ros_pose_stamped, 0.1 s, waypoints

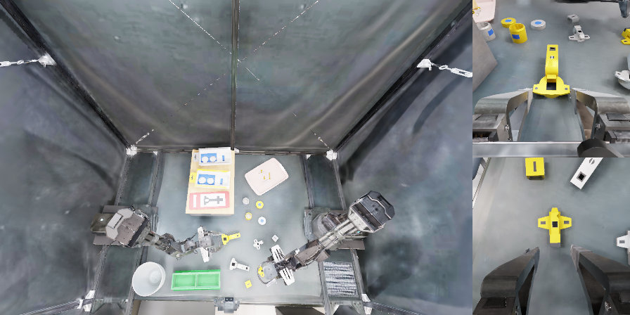R -182 -181 50, -19 42 -89, 93 38 -2, 33. L -63 44 18, 24 -82 -51, -96 -28 -1, 49. Camera -164 1 1135, 44 -2 -90, 1 -100 3
right_pose: {position: {x: -0.1818, y: -0.1811, z: 0.0503}, orientation: {x: -0.544, y: -0.805, z: -0.123, w: 0.203}}
right_gripper: {position: 0.0328}
left_pose: {position: {x: -0.0627, y: 0.0441, z: 0.0178}, orientation: {x: 0.695, y: -0.524, z: 0.396, w: 0.293}}
left_gripper: {position: 0.0491}

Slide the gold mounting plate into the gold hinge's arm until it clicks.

right_pose: {position: {x: -0.1804, y: -0.1858, z: 0.0431}, orientation: {x: -0.541, y: -0.810, z: -0.121, w: 0.192}}
right_gripper: {position: 0.0340}
left_pose: {position: {x: -0.0628, y: 0.0437, z: 0.0181}, orientation: {x: 0.691, y: -0.523, z: 0.402, w: 0.294}}
left_gripper: {position: 0.0068}
